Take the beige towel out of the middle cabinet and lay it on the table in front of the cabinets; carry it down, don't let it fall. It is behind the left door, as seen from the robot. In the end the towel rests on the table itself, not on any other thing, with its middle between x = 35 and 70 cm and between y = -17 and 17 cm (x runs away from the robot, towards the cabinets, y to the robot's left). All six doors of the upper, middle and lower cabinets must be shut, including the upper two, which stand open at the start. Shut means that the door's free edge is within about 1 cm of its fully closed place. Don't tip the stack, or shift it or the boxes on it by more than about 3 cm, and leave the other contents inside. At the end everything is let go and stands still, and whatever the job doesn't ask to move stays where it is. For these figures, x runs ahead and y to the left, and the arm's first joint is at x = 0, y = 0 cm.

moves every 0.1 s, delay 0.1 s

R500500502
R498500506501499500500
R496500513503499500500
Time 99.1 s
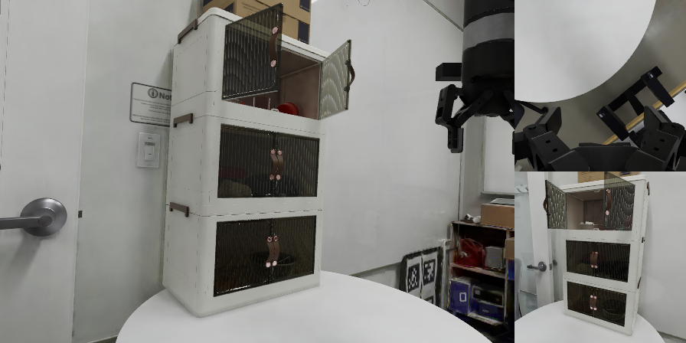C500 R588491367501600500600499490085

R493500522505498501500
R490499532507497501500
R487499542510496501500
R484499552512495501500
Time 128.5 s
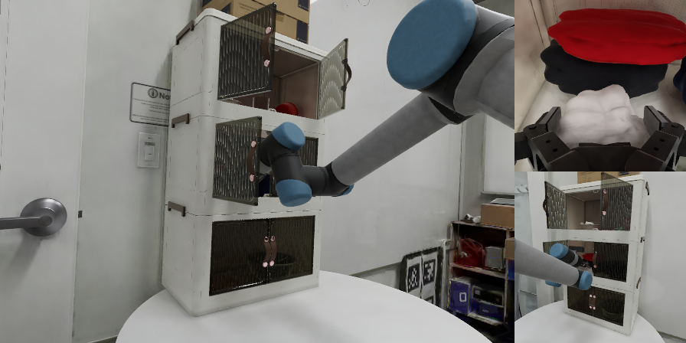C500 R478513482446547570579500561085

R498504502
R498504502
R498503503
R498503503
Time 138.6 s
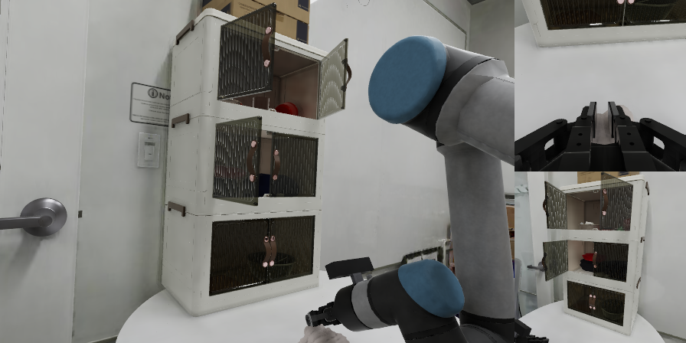C500 R532577409460554574588500548021

R507481491501500500540
R505485494501500501540
R503489497501500501540
R502492499501500501533
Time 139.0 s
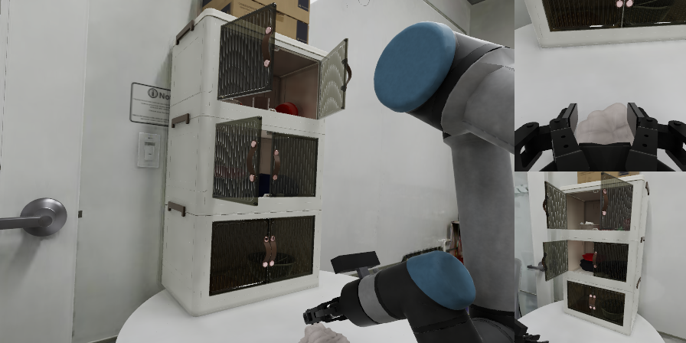C500 R534574406460554574588500548059

R501493501501500501519
R501494502501500501506
R501495502
R500495502
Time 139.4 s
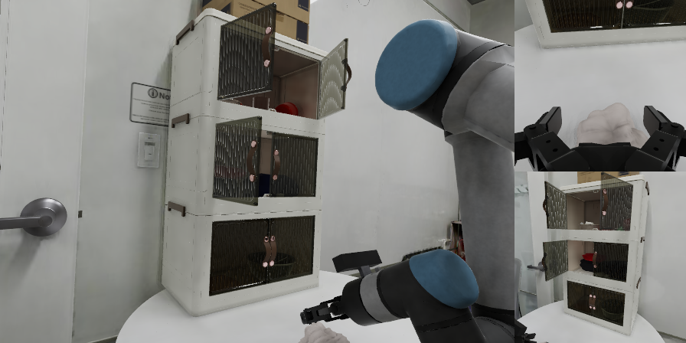C500 R534573406460554574588500548085

R500496501
R500498501
hold
hold
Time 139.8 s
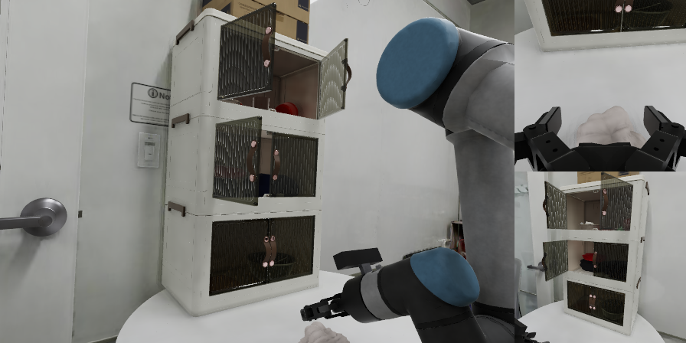C500 R534572406459553574588500548085

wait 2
R499500500501499499500
R496495503503498497500
R492488506506496494500
R486478511510494490500
R479467515514492487500
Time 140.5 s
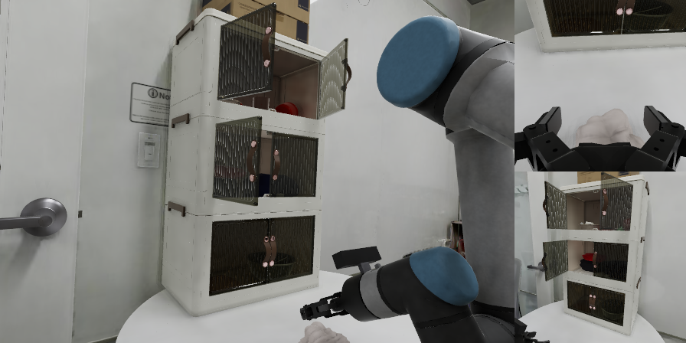C500 R534571407459552575587497549085

R473455518519489483500
R467444520523488479500
R463432520526487476500
R459422519529486473500
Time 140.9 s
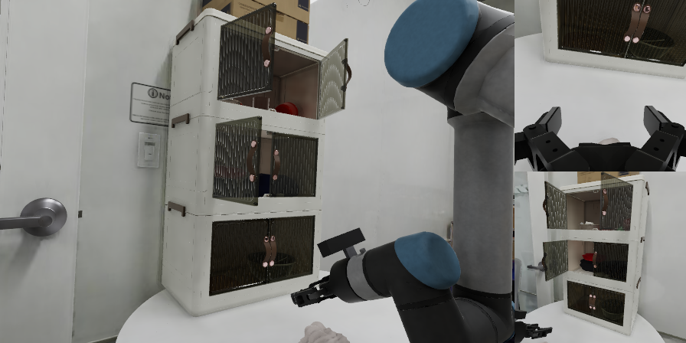C500 R528561411460547579581478554085

R456411517531486471500
R454402514532487470500
R454394510533488468500
R455387505533490468500
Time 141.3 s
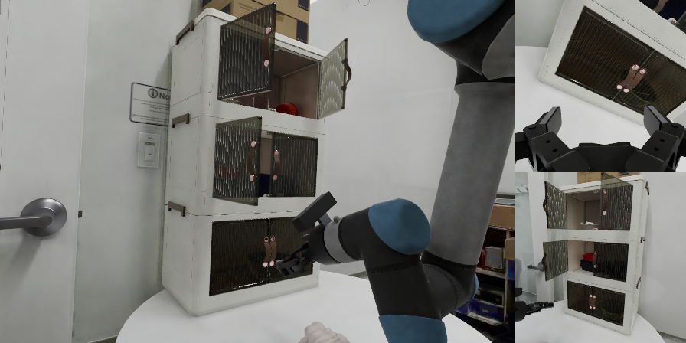C500 R518541416460536584566447554085

R457382499533491467500
R460378493533493468500
R464377488532494468500
R469378483530496470500
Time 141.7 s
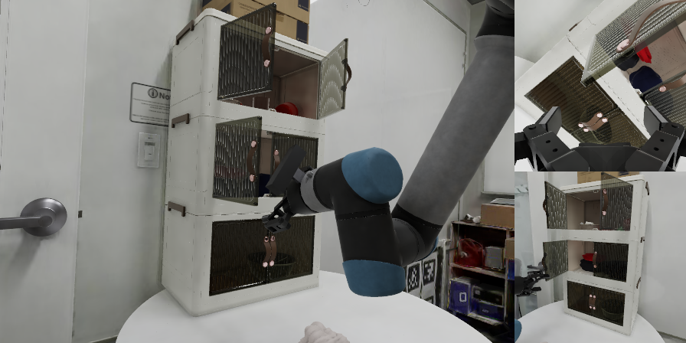C500 R508514416461522589543419539085

R474382480528497471500
R479388477525499474500
R484397476523500476500
R488408476520500479500
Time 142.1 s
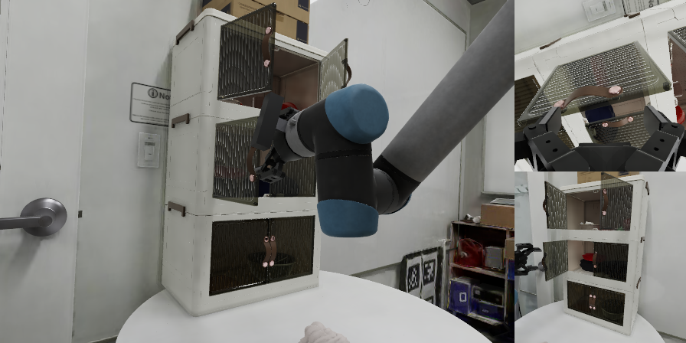C500 R501486412462510592520404519085

R492421478517501482500
R495435481513501486500
R497453485509501490500
R498469490506501494500
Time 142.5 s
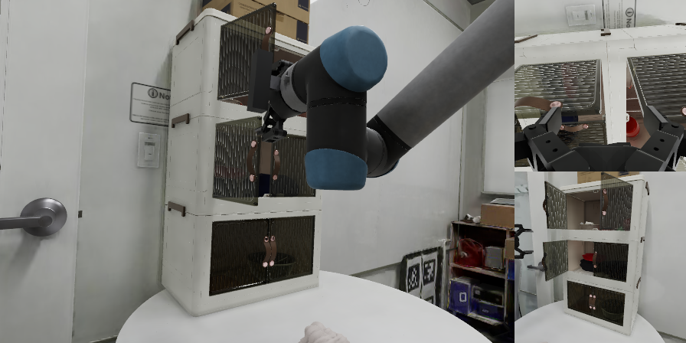C500 R499467407464502593504400504085

R498481494503500497500
R498489497
R498494498
R499496499
